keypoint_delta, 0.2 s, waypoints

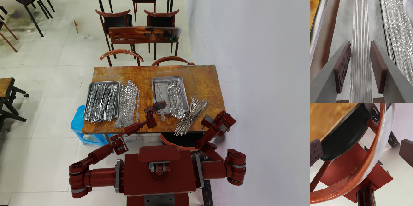R 404 1220 447, 0 100 -3, 77 -2 -64, 94. L 38 1220 712, 27 65 71, 87 -48 11, 23. Camera 1287, 0 87 50, 100 0 0

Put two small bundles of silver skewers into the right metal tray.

R500500500500501500500500500 L506508504488507497528487502
